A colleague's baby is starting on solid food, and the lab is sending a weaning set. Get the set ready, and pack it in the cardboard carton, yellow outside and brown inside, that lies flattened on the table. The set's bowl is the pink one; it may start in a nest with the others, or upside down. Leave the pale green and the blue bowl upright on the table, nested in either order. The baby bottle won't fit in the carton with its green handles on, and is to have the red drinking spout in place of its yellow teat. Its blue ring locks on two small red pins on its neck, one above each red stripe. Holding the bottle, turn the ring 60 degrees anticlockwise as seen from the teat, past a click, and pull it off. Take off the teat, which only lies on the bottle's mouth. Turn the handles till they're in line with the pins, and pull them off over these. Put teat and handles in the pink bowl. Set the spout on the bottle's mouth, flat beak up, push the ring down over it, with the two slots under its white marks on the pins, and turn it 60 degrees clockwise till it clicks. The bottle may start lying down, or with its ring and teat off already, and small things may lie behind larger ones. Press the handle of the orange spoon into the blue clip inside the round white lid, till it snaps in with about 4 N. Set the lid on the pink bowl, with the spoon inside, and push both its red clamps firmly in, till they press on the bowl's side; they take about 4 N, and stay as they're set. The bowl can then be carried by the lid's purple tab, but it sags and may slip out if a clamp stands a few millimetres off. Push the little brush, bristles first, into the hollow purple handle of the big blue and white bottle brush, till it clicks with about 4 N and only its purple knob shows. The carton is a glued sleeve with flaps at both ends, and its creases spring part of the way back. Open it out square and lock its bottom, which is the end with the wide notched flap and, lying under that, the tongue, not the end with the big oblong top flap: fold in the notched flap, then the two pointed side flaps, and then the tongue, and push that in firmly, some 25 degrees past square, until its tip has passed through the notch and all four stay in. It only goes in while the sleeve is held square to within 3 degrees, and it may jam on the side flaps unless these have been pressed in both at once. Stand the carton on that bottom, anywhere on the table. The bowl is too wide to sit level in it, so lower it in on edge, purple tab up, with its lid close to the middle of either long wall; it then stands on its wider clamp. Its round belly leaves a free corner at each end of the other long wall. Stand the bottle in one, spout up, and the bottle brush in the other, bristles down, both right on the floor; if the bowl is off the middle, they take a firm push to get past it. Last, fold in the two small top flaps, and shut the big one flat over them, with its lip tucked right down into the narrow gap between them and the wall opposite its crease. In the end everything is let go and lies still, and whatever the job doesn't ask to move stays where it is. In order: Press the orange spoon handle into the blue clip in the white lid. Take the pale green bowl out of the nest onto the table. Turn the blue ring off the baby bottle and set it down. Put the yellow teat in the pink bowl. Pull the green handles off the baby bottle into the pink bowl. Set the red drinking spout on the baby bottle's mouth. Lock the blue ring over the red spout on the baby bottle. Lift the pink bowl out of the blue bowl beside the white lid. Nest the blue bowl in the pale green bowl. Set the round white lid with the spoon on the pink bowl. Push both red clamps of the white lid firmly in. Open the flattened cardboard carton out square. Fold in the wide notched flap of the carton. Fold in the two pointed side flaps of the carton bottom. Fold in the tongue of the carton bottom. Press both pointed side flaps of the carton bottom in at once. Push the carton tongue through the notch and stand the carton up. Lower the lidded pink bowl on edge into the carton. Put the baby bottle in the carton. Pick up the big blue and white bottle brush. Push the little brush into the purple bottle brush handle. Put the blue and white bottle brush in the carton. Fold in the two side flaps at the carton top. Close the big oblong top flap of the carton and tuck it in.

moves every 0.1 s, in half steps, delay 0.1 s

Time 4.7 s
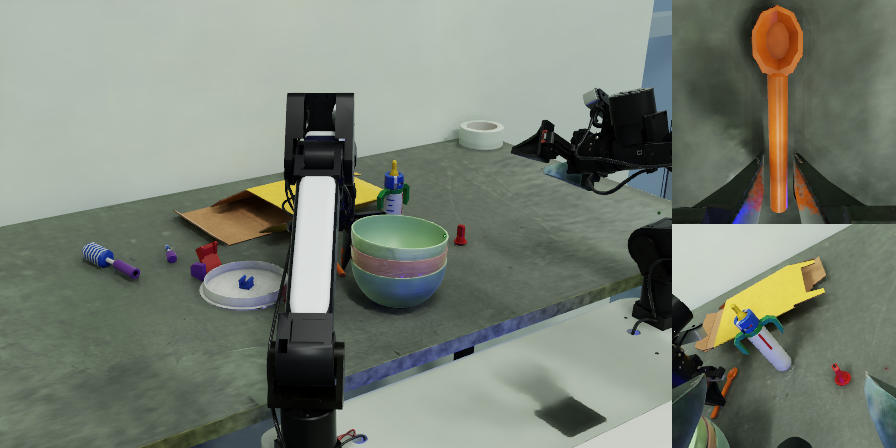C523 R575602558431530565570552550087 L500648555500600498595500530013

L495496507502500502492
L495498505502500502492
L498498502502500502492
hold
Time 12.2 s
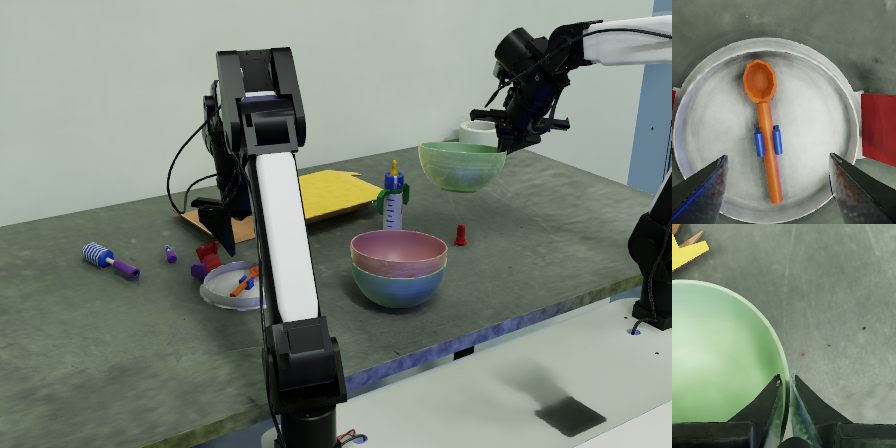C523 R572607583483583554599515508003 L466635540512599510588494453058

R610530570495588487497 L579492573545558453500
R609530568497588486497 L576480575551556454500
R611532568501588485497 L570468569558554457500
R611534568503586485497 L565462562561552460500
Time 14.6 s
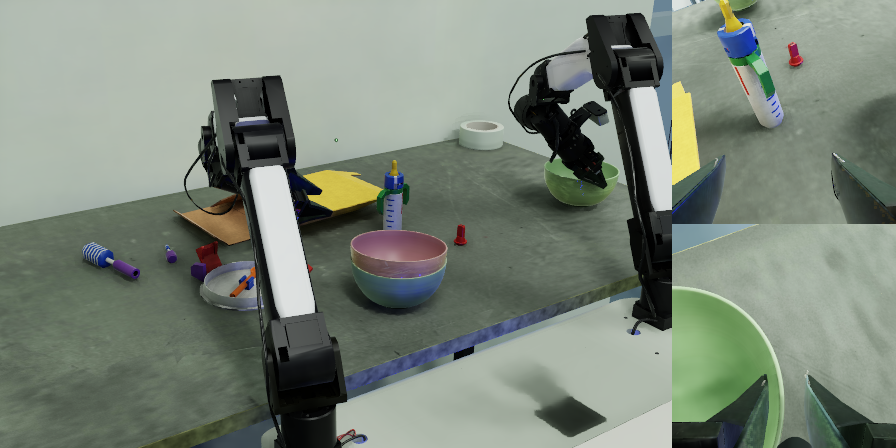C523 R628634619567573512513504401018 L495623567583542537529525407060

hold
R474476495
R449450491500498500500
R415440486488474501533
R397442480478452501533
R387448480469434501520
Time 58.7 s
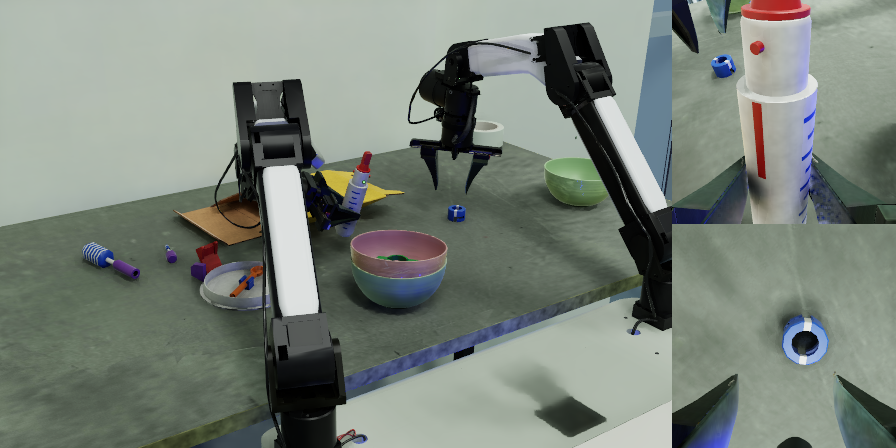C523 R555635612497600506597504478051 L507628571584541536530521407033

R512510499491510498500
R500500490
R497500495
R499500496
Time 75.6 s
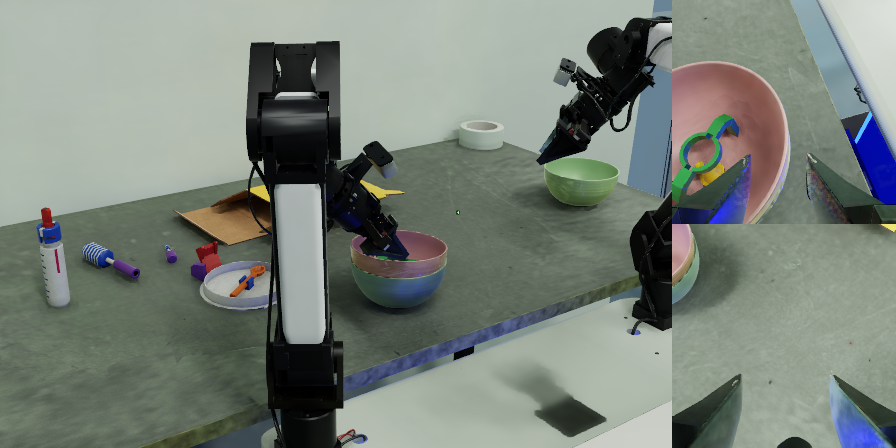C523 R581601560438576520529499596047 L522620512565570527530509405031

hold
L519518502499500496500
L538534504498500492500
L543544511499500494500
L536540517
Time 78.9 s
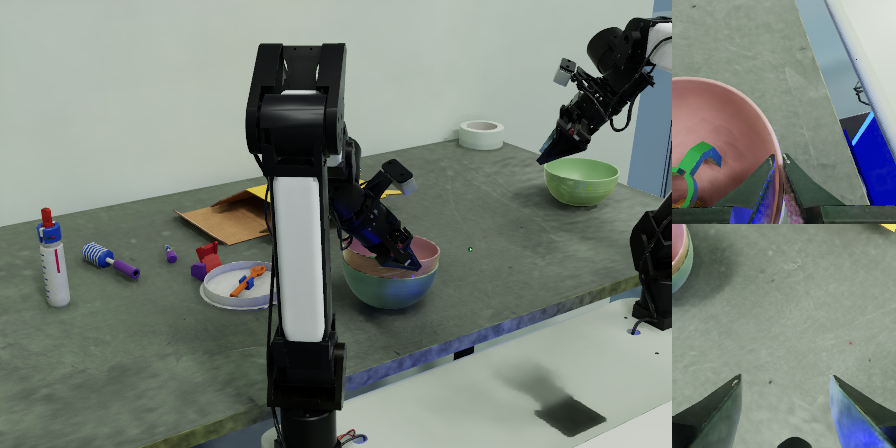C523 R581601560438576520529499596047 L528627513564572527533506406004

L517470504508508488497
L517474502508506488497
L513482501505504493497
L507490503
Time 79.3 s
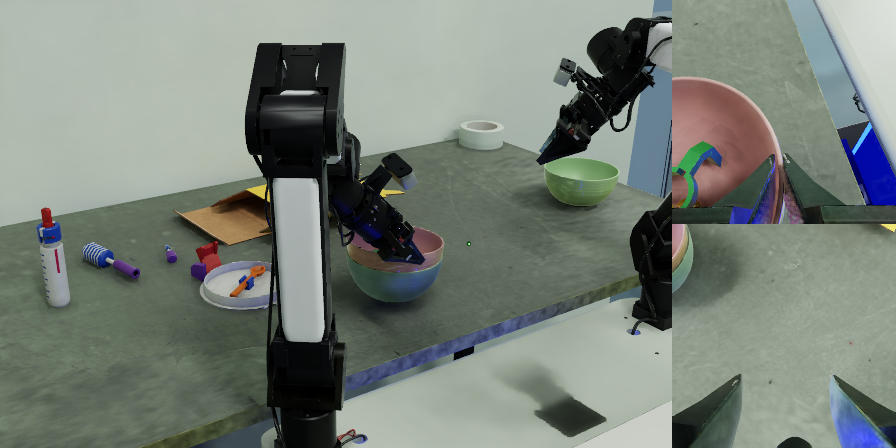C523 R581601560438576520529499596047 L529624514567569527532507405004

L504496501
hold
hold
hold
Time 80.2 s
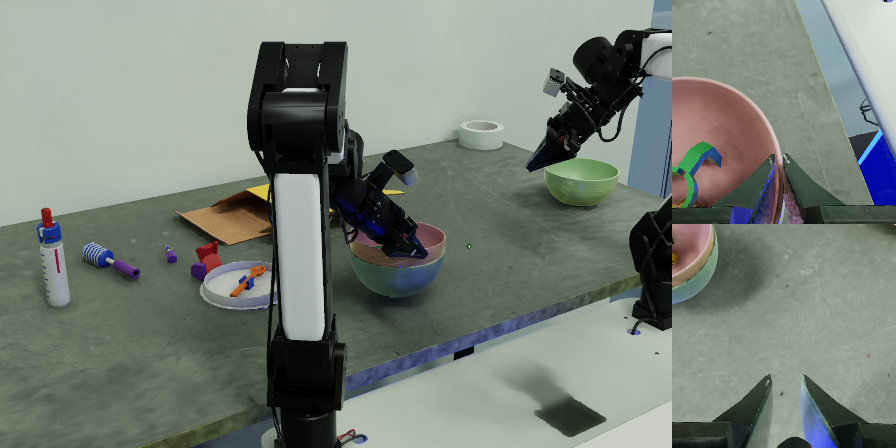C523 R575606558436576515523500597007 L531624519567568531536506407004

R412560464507490513500 L495506589509468502497
R412552456506492517500 L495506581507470503497
R429538454504494518500 L493502553505480503497
R440526460504498518500 L493500526503488503497
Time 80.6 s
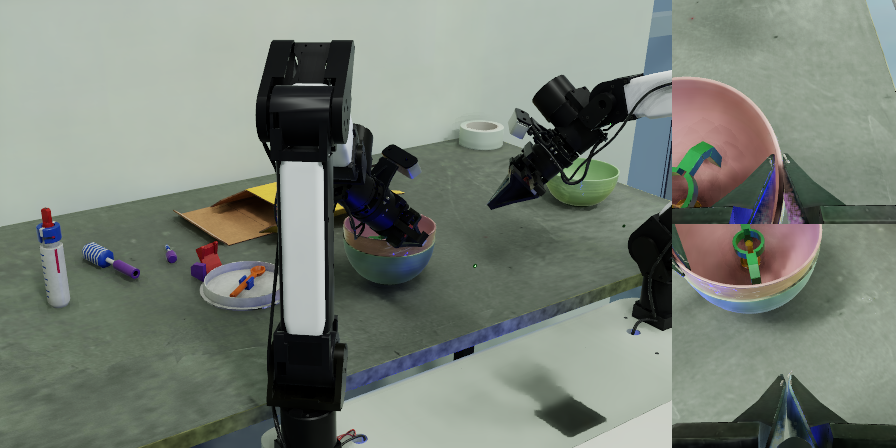C523 R559619548430571509513500599000 L531626533561567544551509415004

R467512481502502510500 L494500510503494503497
R486500501503504505500 L493500508
R498496509 L493500508
R499500506 L493502508
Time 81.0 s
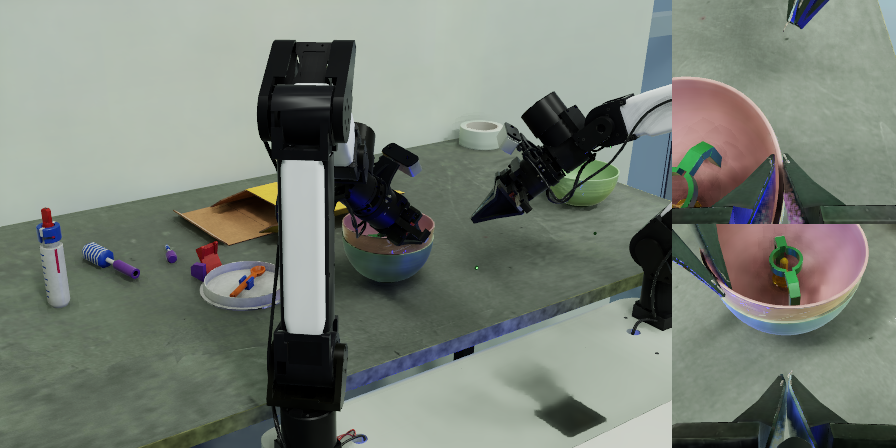C523 R553621543426566508511500599000 L531626534559567545553509416004

R501502506 L495500505
R501502506 L497500503
R501500504
hold
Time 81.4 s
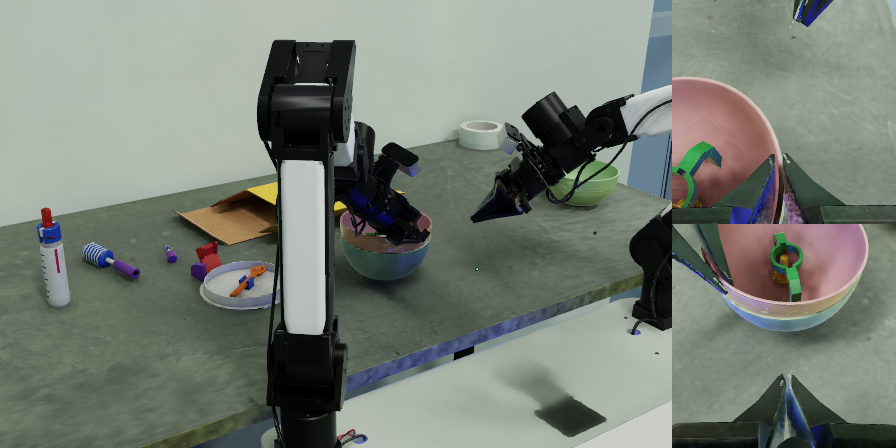C523 R553621544426566509512500599000 L530626535558567547554511417004

hold
hold
hold
R474512502
R446522504
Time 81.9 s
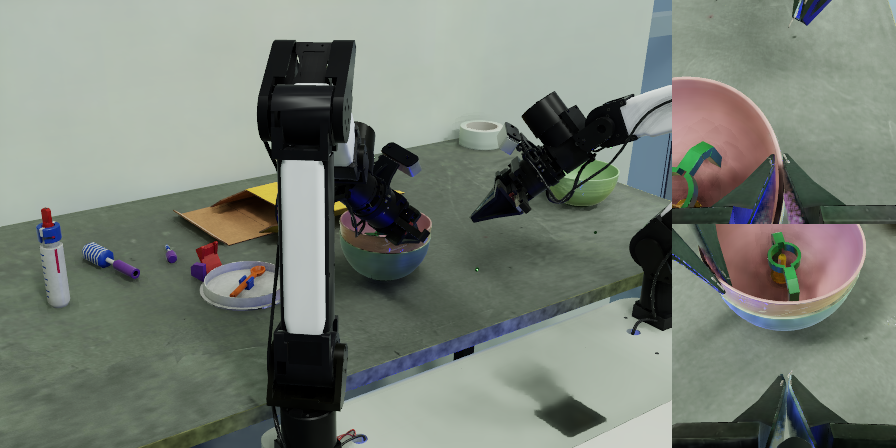C523 R552622544426566509512499599000 L530626535558567547554511417004

R434522506
R433514511
R443506510
R453502508
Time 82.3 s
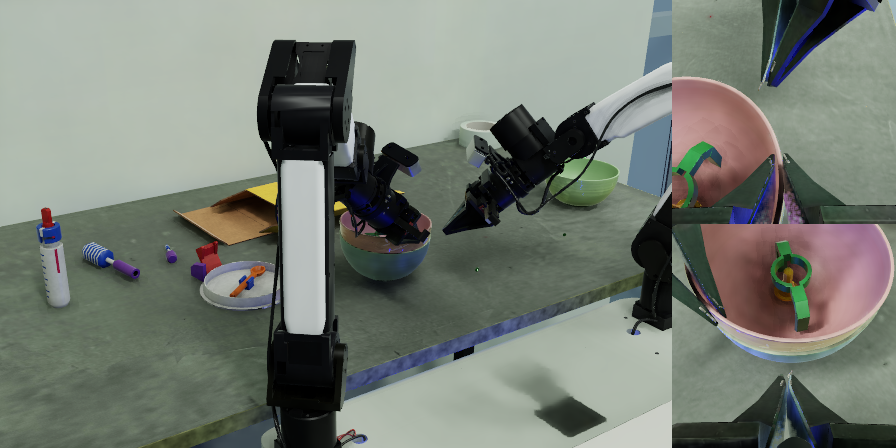C523 R541627544427567509512500599000 L530626535558567547554511417004

R473506506
R486514503
R494516501 L505494497
R496518501 L507490496
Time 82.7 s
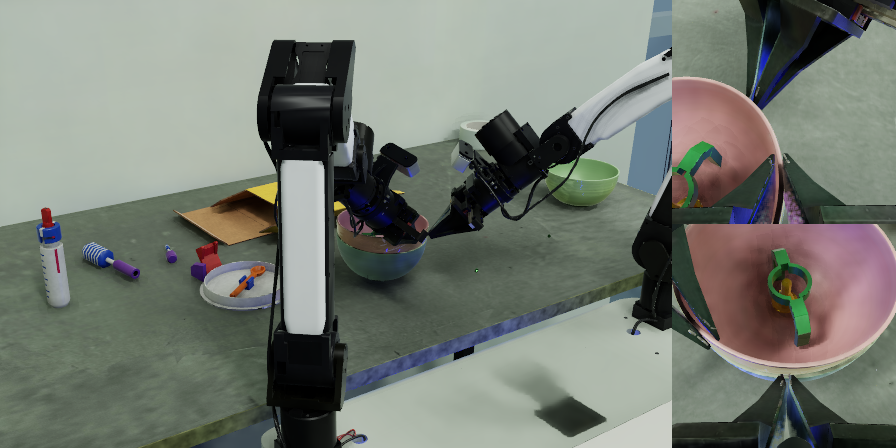C523 R537629545427567509512499599000 L529626536556568548555512418004

R496516501 L507486496
R498516500 L507480496
R500512500 L508474498
R500508500 L501484496
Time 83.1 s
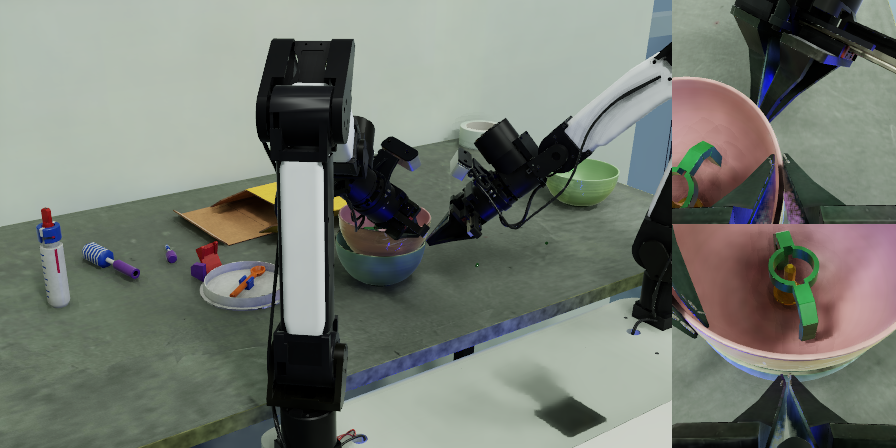C523 R536632545426566510512499599000 L530623536558566548555512417004

R522496497 L499482496
R542486495 L499478496
R561470491 L499472496
R571464488 L499468496
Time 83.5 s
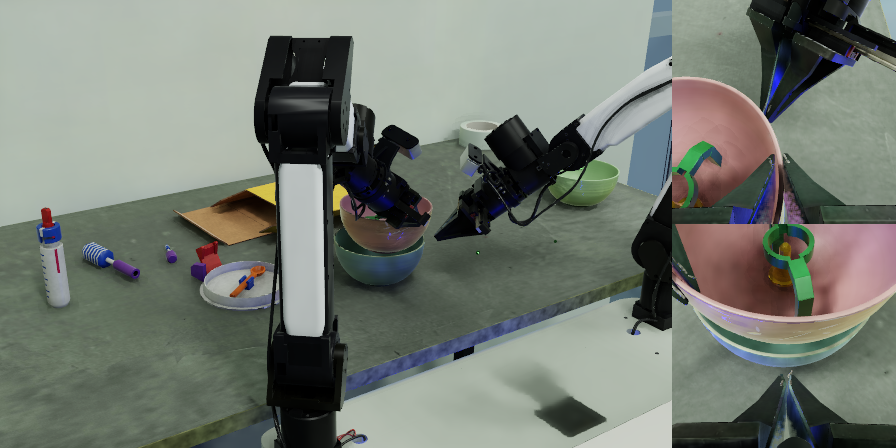C523 R541629546425565511514499599000 L530618536558566548554512417004

R567466489497496497500 L499466496
R559472487497496495500 L499468496
R532486489497496495500 L499484494
R512498491497496497500 L499498494
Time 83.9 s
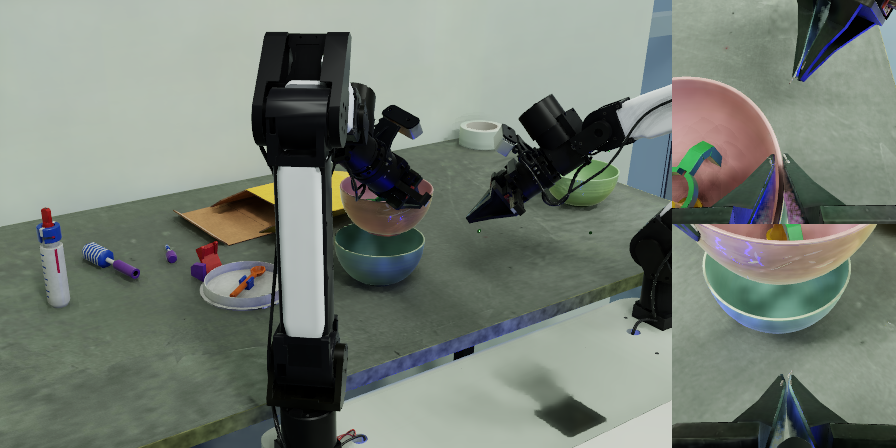C523 R552622545425565511514499599000 L530611536558566548554513417004

R503504495 L499504494
L499504496
hold
hold
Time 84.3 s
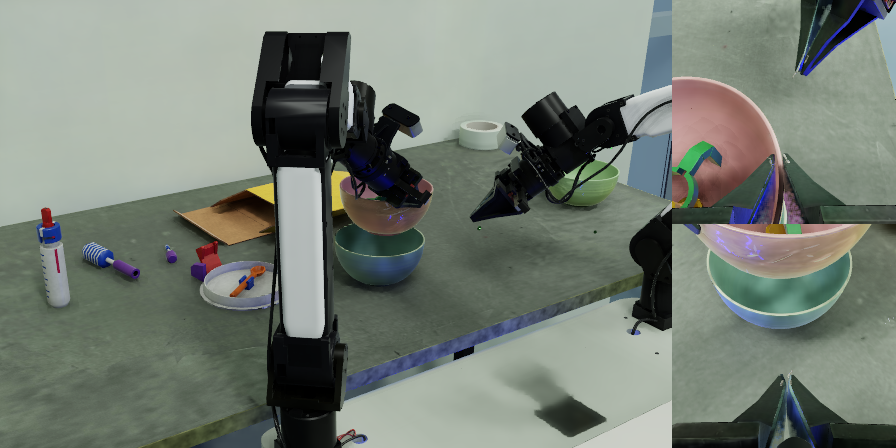C523 R553621544426566511513499599000 L530611535558566547554512417004

hold
hold
hold
R484500493502484498530 L478488495498484500497
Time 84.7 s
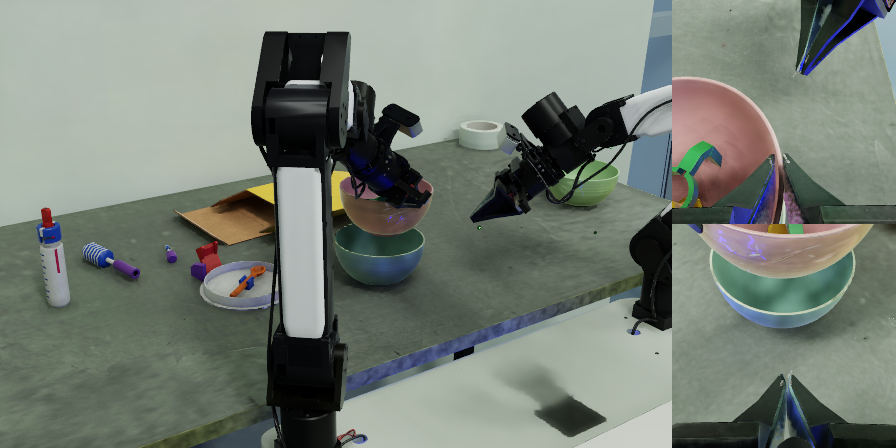C523 R553621544426566510512499599000 L530611535558567547554511417004

R468500486505468495530 L456474485496470501497
R450502478509450494521 L419480475493446504497
R441504474509440494500 L395498468491430506497
R434510471510434498500 L382518465491420506497
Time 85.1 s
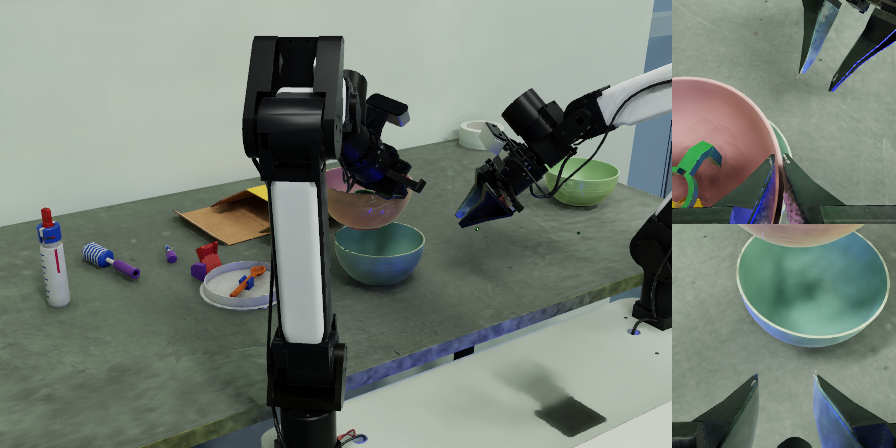C523 R546622542428569495490497599028 L521607531546568557571510430004

R433516468508432500500 L382522467493418506497
R444518469507442503500 L383528468497416505497
R455518473503450505500 L383530468503416505497
R475512481501470504500 L382534467505416505497
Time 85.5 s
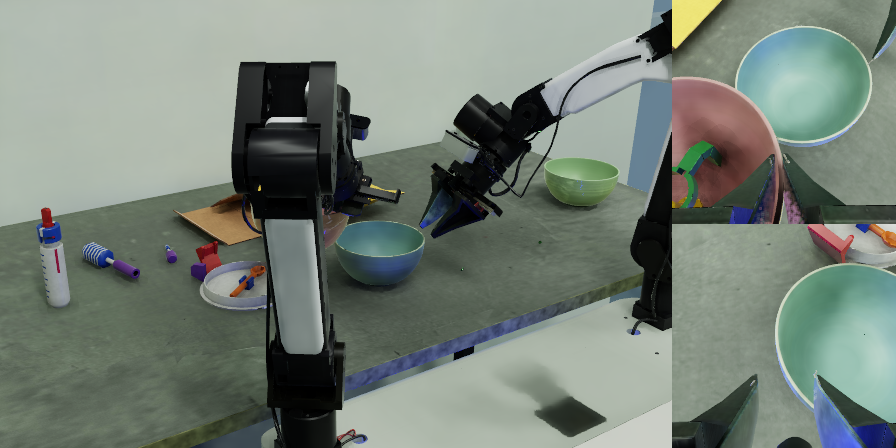C523 R534625538434570472454493588029 L500611523511572569596511473004

R493506487500486502500 L382534465508416507497
R500502492 L383536462511416506497
R501502496 L385538460513416505497
R501502496 L387540461513416505497
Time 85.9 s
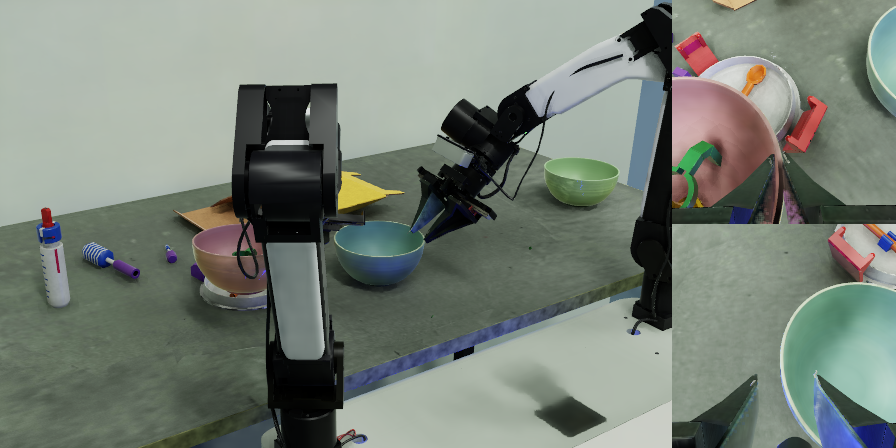C523 R531626537436569466446491584029 L481620515474570567596514523004

R501502496 L389542461513416505497
R501502496 L413550468511436506497
L440554476510456506497
L467540489507476505497
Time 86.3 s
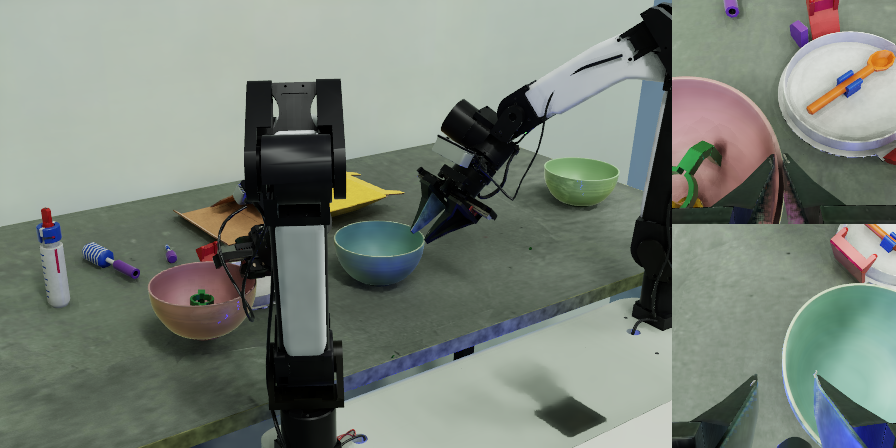C523 R532626536436569466446491583029 L465630509447566553578513561004

L481522496505486505497
L487506497503492505497
L490506492501494504497
L492506490498496502516
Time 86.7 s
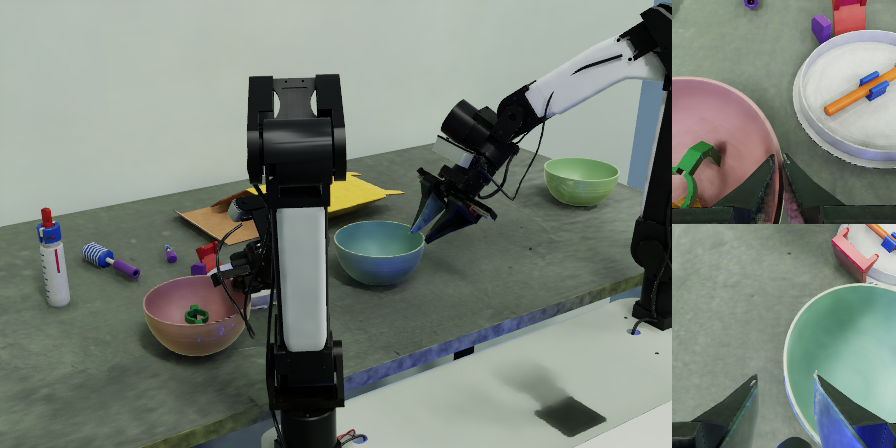C523 R532626536436569466446491583029 L463634509443564552574511567004

L494506489498496502516
L494506489497498503512
L494504491
L494502493
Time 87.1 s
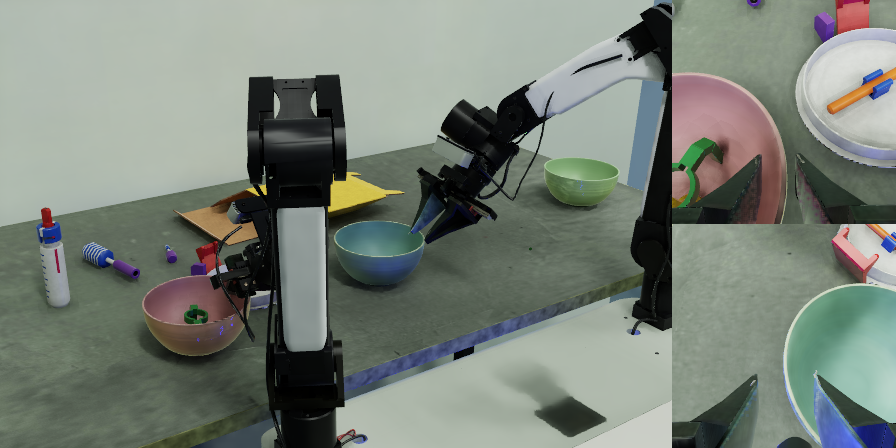C523 R532626536436569466446491583029 L462634508443564551573512567019

L495502495
L497500497
hold
hold
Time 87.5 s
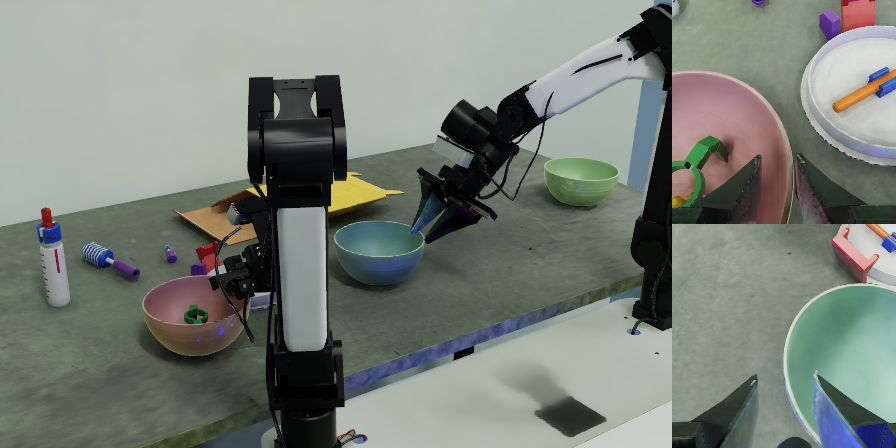C523 R532626536436569466445491583029 L462635508442564550573513568019

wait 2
R486516493
R472532486
R464540483
R463540488
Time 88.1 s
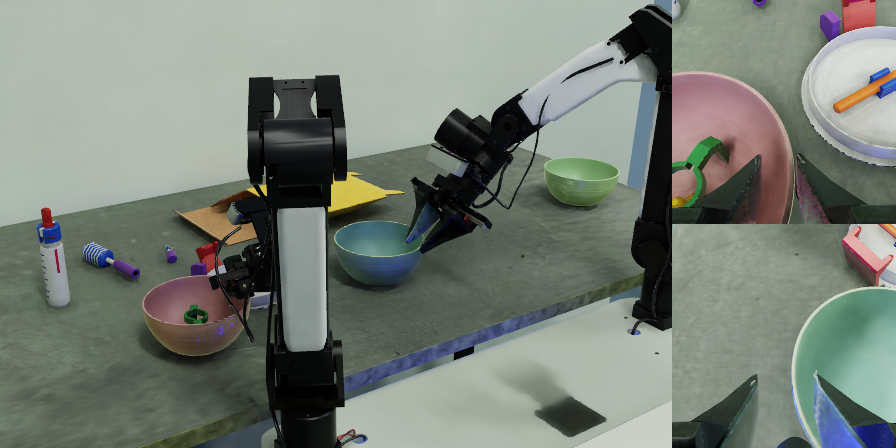C523 R529630533437569464444493583029 L462634508441563550573513568019

R475524497502504502470
R489508505502504502470
R495498507502504502484
R497500507
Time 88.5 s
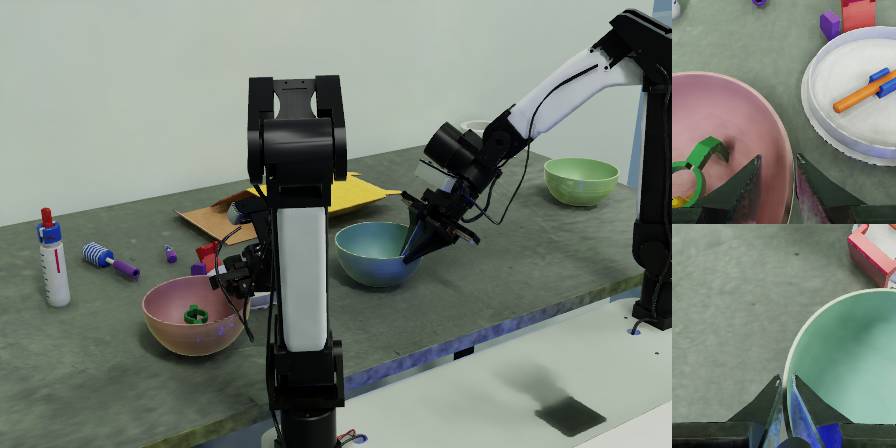C523 R525634532437569464445493583004 L462634508442563550573513568019

R497500507
R499500506
R499500504
R499500504
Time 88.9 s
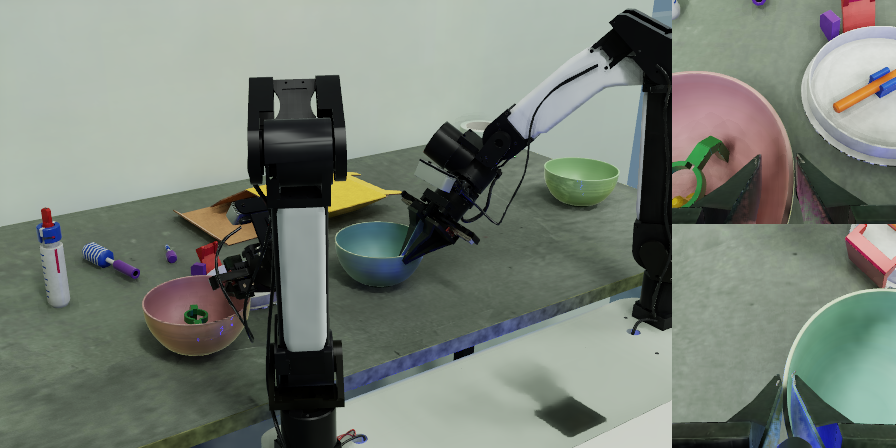C523 R525634532437569465445493583004 L462634508442564550573513568019

hold
hold
hold
R508468508502502500496 L514486489
R516436517502506498496 L525472476
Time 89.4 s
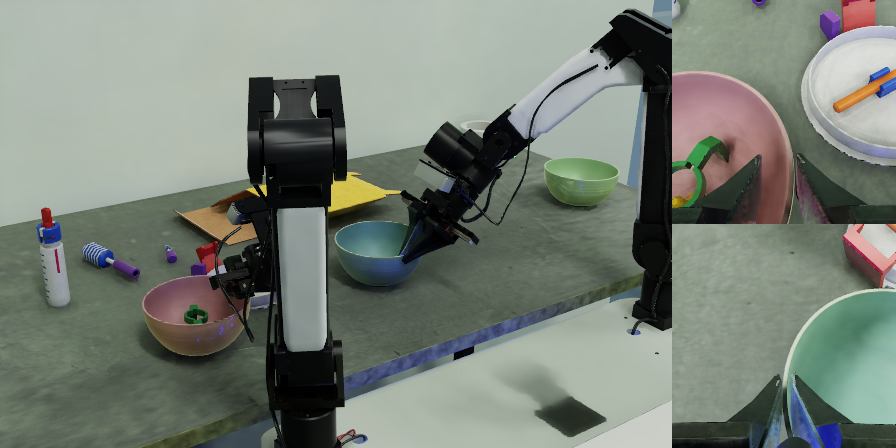C523 R525633532437569466446492584004 L462634507442563551573513567019

R539436555500526492496 L530466469
R562460589500546482496 L530466469
R579482608499560476496 L518480480
R579482610499562478496 L504492491
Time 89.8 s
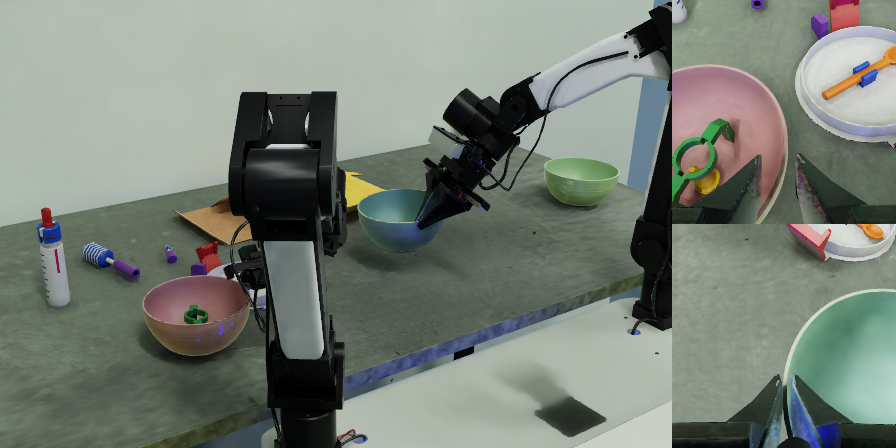C523 R533623545436574481465493593004 L468628502442563551573514567019

R579480610500566482496
R581480609502568483496 L500494502
R580480611503570487496 L500494502
R578478614504572489496 L499494504
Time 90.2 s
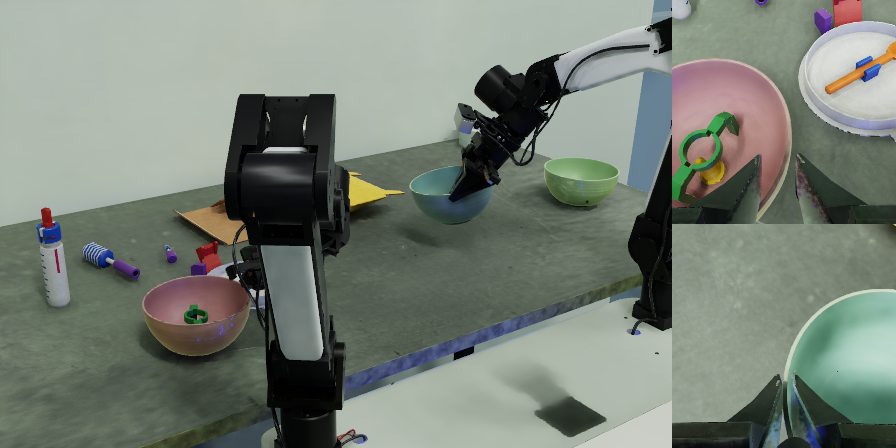C523 R549620567443582509507494600004 L468628501442564550573514567019

R576476614507572492496 L498496502
R575474617507574494496
R573476619507574496496
R574474621508574500496
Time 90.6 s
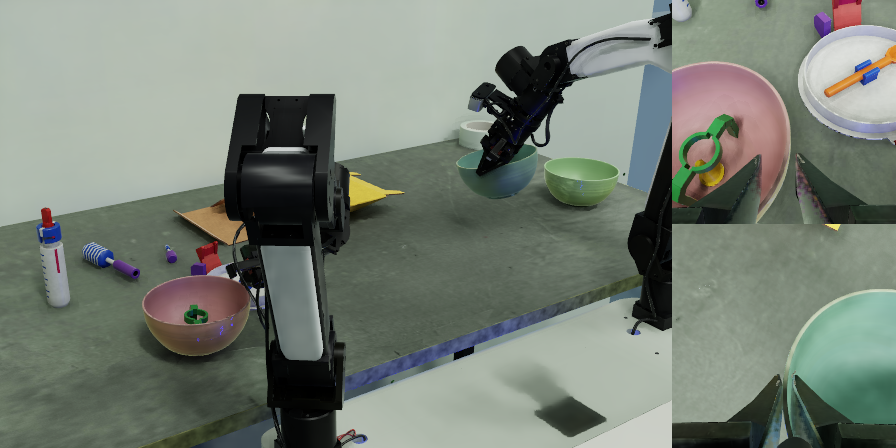C523 R564616589460584536551488585004 L468628502441564550573514567019

R574474621511576504496
R574474621513576505496
R576474621516576507496
R580476620516578509496
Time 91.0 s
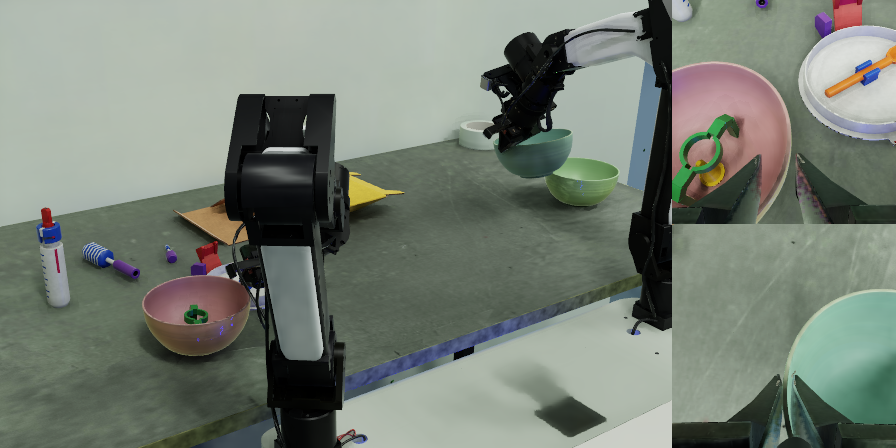C523 R578613611481581555585485551004 L468628502441564550573513567019

R585480618519578510496
R589484616521580512496
R591490609523580511496
R595496604523578511496
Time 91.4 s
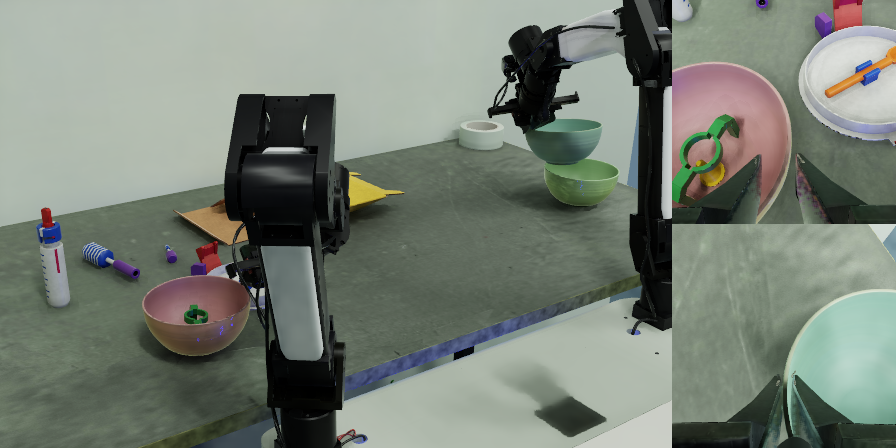C523 R593610633508574566599487502004 L468628502441563550573513567019

R564526568516554509496
R534554533511528504496
R507570513504510501496
R502568510
